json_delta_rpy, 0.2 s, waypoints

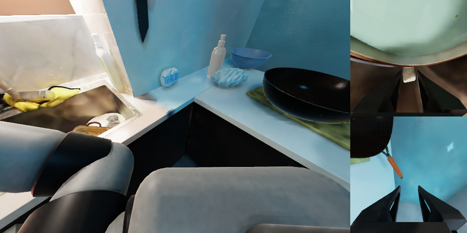R 215 -536 236, 49 -86 -13, 19 -4 98, 41. L 245 746 -113, -2 50 -86, -94 29 19, 35. Base. Camera 63 61 311, 70 -1 -72, -1 -100 0

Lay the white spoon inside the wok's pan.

{"right": {"position": {"x": 0.0, "y": -0.2, "z": 0.1}, "rotation": {"roll": 0.0, "pitch": 0.0, "yaw": -0.1}, "grip": 0.47}, "left": {"grip": 0.14}}
